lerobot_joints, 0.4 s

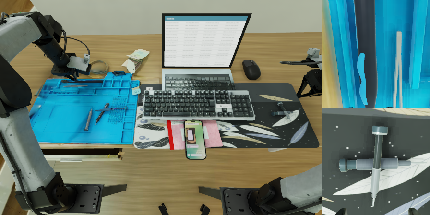R joints -30 114 102 -78 0 -35, 330 -488 128, 1 -1 -100, 9 -100 1, 37. L joints 11 136 119 -73 -1 101, 455 387 48, 1 1 -100, -100 0 -1, 19. Camera 56 -5 551, 45 2 -89, 2 -100 -1
{"right_j1.pos": -29.7, "right_j2.pos": 113.5, "right_j3.pos": 101.8, "right_j4.pos": -77.8, "right_j5.pos": 0.1, "right_j6.pos": -34.6, "right_grip.pos": 38, "left_j1.pos": 10.6, "left_j2.pos": 136.1, "left_j3.pos": 119.2, "left_j4.pos": -72.8, "left_j5.pos": -0.8, "left_j6.pos": 100.8, "left_grip.pos": 19}

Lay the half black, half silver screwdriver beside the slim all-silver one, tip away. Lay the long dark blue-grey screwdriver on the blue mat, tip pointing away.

{"right_j1.pos": -29.7, "right_j2.pos": 113.5, "right_j3.pos": 101.8, "right_j4.pos": -77.8, "right_j5.pos": 0.1, "right_j6.pos": -34.6, "right_grip.pos": 39, "left_j1.pos": 4.5, "left_j2.pos": 119.4, "left_j3.pos": 104.0, "left_j4.pos": -74.2, "left_j5.pos": -0.4, "left_j6.pos": 80.1, "left_grip.pos": 19}
